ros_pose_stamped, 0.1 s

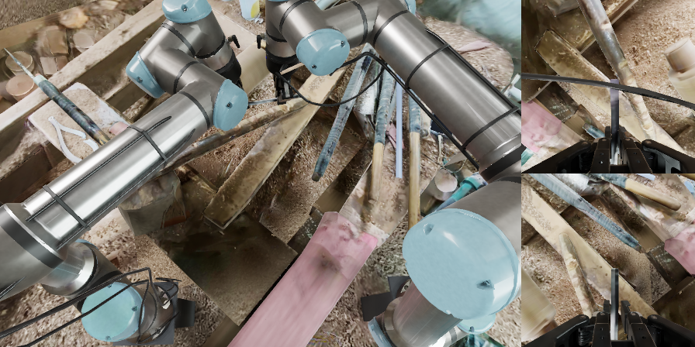R 500 -2 311, 0 0 -100, -99 -16 0, 18. L 487 93 307, 4 -27 -96, 99 16 0, 12. Camera -17 48 968, 42 1 -91, -2 -100 -2
right_pose: {position: {x: 0.4996, y: -0.0025, z: 0.3113}, orientation: {x: 0.761, y: -0.648, z: 0.001, w: 0.001}}
right_gripper: {position: 0.0179}
left_pose: {position: {x: 0.4869, y: 0.0930, z: 0.3072}, orientation: {x: 0.643, y: 0.753, z: -0.091, w: 0.105}}
left_gripper: {position: 0.0116}

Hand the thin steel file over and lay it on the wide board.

right_pose: {position: {x: 0.5000, y: -0.0024, z: 0.3170}, orientation: {x: 0.762, y: -0.648, z: 0.002, w: 0.001}}
right_gripper: {position: 0.0262}
left_pose: {position: {x: 0.4869, y: 0.0930, z: 0.3073}, orientation: {x: 0.642, y: 0.754, z: -0.091, w: 0.105}}
left_gripper: {position: 0.0000}
